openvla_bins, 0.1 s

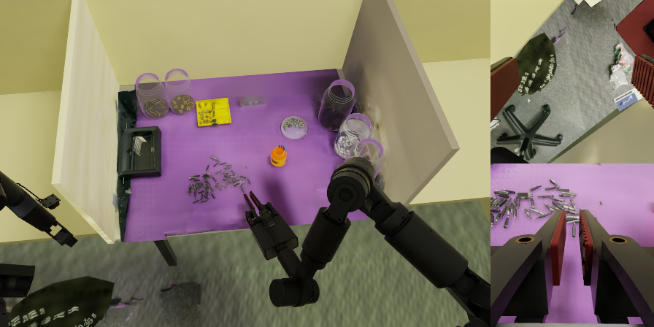R 14 105 1201, -38 -54 75, 91 -35 20, 11. L -467 175 1013, 4 47 88, 79 53 -32, 86. Camera 1155, 0 -49 -87

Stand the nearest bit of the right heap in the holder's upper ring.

128 127 128 128 128 128 38 128 128 128 128 128 128 255
